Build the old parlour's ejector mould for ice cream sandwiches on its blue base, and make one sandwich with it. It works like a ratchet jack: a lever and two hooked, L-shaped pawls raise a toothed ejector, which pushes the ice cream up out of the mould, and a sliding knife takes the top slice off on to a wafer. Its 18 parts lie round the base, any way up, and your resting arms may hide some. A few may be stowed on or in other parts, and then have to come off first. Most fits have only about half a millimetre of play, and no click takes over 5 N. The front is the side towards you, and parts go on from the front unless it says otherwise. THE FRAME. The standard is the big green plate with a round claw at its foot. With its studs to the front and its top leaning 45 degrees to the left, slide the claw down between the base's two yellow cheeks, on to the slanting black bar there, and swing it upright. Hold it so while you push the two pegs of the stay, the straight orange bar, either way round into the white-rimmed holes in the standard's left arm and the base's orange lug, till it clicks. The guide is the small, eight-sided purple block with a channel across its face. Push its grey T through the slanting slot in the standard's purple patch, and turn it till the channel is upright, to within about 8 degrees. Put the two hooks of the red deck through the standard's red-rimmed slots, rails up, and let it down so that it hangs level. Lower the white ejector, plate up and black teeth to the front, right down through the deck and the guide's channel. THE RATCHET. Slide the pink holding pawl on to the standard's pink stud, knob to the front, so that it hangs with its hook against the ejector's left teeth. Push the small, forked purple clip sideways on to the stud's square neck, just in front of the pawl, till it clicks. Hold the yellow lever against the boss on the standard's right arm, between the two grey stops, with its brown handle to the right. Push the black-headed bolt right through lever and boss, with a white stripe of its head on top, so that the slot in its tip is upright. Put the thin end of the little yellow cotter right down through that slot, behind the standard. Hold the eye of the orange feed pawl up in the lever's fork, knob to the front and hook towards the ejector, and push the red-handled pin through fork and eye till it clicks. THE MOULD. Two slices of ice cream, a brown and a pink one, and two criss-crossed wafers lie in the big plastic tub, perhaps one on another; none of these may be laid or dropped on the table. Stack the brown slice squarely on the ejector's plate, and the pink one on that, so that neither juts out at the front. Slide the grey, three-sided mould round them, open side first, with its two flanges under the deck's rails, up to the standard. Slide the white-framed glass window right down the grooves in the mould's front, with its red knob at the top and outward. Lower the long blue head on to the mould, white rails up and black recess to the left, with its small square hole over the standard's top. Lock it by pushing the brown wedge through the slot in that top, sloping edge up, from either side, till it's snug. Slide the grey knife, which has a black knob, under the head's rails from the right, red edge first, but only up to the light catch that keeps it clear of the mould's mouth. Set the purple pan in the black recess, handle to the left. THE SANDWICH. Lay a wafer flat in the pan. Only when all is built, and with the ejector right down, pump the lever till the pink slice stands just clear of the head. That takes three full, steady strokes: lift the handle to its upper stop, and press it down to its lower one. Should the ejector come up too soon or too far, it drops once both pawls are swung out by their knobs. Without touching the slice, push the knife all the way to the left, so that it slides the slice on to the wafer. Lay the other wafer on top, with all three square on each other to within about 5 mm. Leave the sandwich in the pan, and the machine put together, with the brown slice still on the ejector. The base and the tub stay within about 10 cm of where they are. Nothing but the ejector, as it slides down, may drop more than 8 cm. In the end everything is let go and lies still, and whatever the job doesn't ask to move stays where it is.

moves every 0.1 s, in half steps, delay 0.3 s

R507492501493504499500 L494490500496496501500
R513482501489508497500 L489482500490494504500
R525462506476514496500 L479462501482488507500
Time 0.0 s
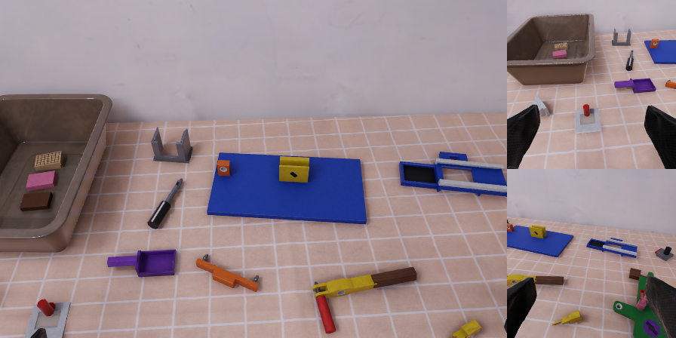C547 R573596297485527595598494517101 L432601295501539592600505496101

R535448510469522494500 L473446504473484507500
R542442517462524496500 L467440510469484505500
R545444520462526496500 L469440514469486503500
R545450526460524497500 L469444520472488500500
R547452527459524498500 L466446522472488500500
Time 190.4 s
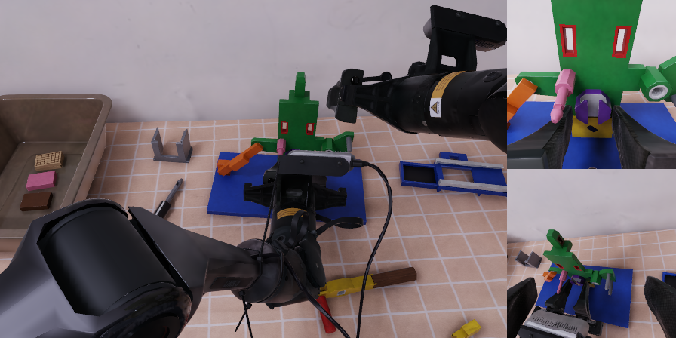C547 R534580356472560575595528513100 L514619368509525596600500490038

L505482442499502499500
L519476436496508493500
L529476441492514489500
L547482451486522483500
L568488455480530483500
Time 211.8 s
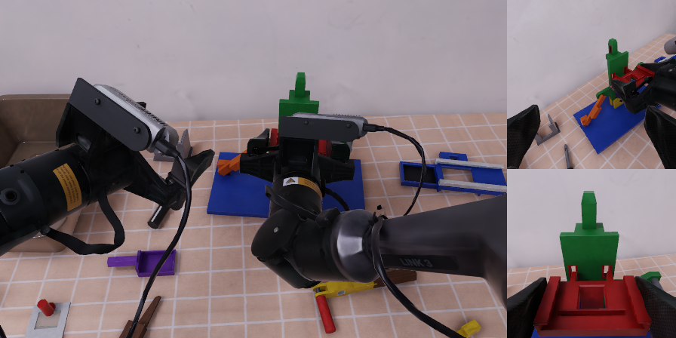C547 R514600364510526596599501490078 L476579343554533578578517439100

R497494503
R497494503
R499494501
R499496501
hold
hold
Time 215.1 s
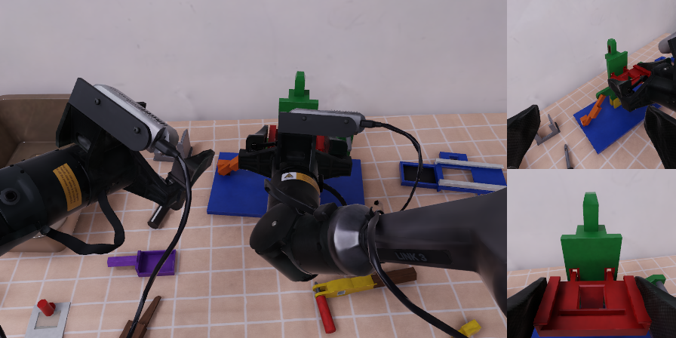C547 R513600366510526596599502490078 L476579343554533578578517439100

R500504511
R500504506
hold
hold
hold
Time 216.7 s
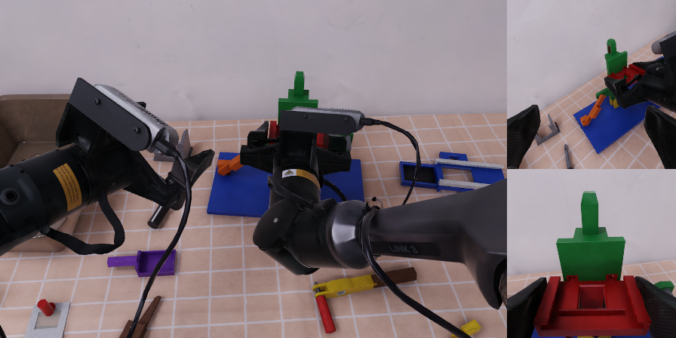C547 R514602369509524597600502490078 L476579343554533578578517439100

hold
hold
R500500500500500500514 L480504508494490497460
R500498500500500500506 L460510514487480493460
L419522524475458483460
R501496501 L390528530466440474473
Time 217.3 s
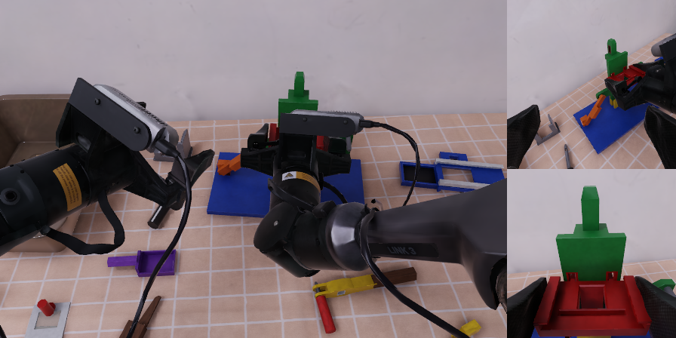C547 R514602369508524597600502491080 L476579343553533578578517440093

R500494494 L370536525462430470485
R499492487 L366540515462428467500
R499484462503500503500 L367540502463426466500
R499474439503500506500 L370542491463426463500
R506464426506500520500 L374544478466426463500
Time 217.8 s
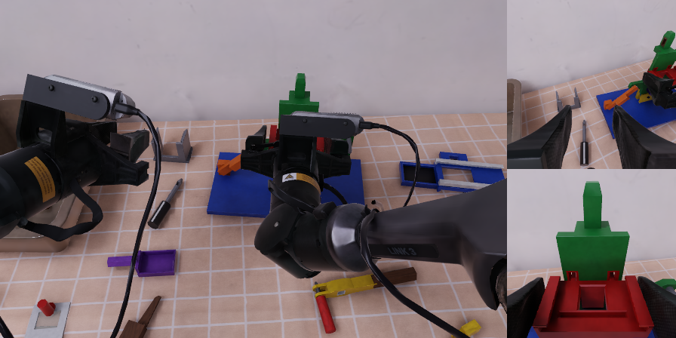C547 R513603369508525597600502491084 L459583348531542585594497467039

R513458425507500530500 L380542470468426462500
R524460428507500547500 L386542458471426462500
R530460431507498555500 L393542451473424462500
R537464430505494565517 L401540443476424462500
R540466424502492571517 L407540437475424463500
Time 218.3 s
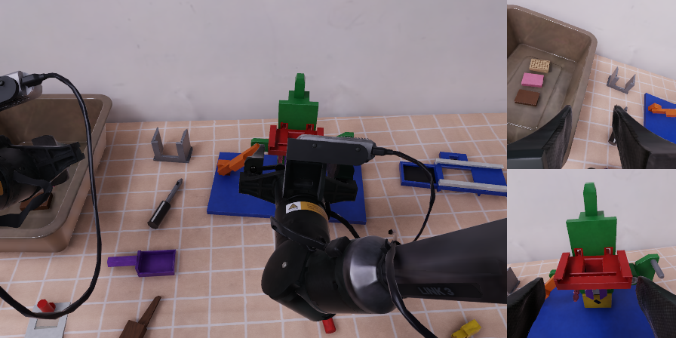C547 R513601355502526597599511495084 L433591344499558581594472521039

R543476415498490575509 L416540432475426466500
R544484411494488579500 L423542430475424463500
R529488441495492555500 L433538432478422463500
R511486472498496530500 L440536433478422463500
R500484494503498511500 L449538432476422465500
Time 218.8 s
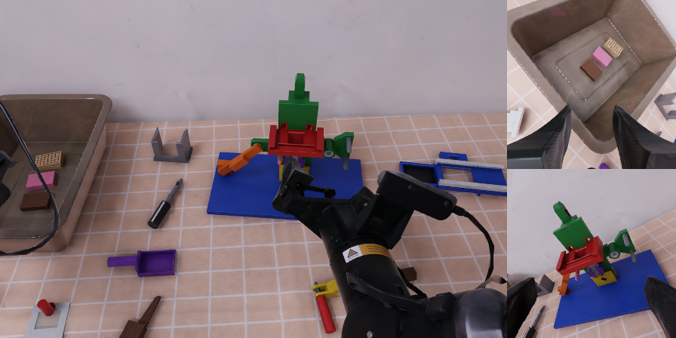C547 R522597339488525596584553497100 L415599332477575563560460569039

R499484499 L457540430476422465500
R499488499 L464542438475422466500
R500488500 L469542446470422467500
R500492500 L472546460468424467500
R501494501 L476548470465424467500
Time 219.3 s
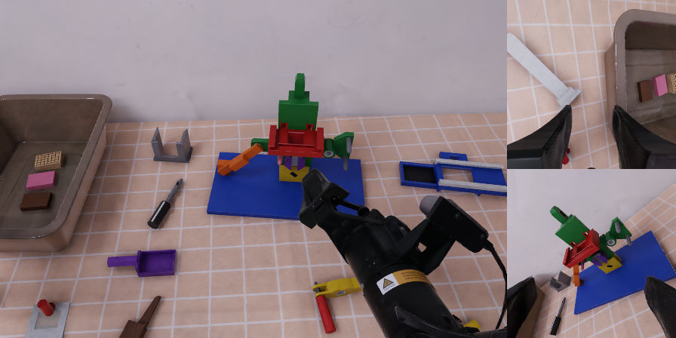C547 R524596333481525595573568497100 L404606318471589536504464593039

R501494501 L476558484462428470500
R501496501 L477566494461432471500
L484546496470454481500
L493524493483476491500
L497508491492490497500
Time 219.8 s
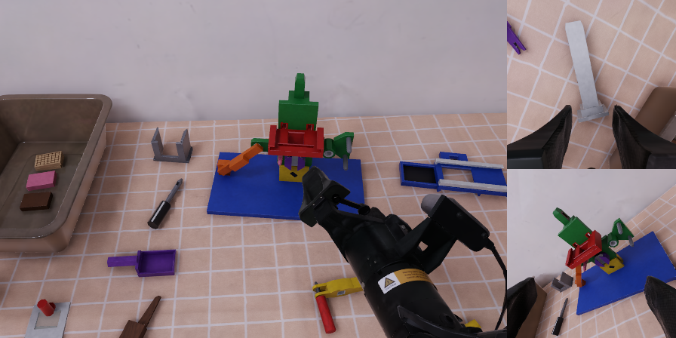C547 R524595333480524595573568498100 L399616313482598503451488586039

L496504493494496500500
L496504493
L496504493
L497502494
L497500497
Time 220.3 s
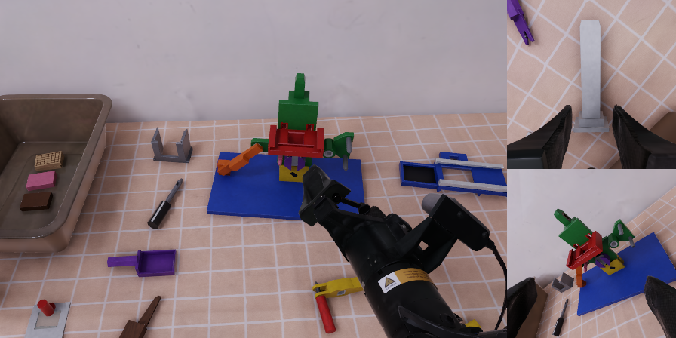C547 R524595333480523595573568498100 L398620313488599492439499579039

hold
hold
hold
hold
hold
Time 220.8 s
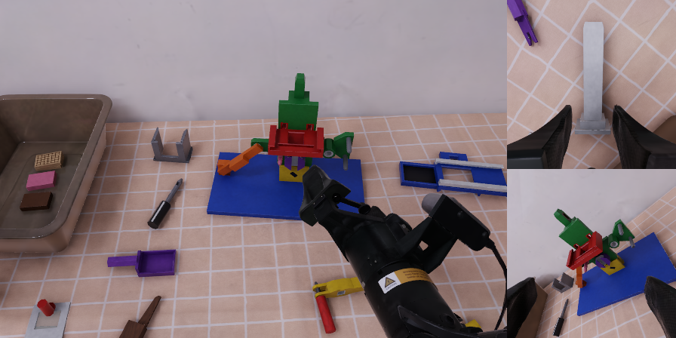C547 R524595333480523595573568498100 L398620313488599490438500578039

hold
L499516499
L494534497
L494544497
L496544496
L496538499
L497530497
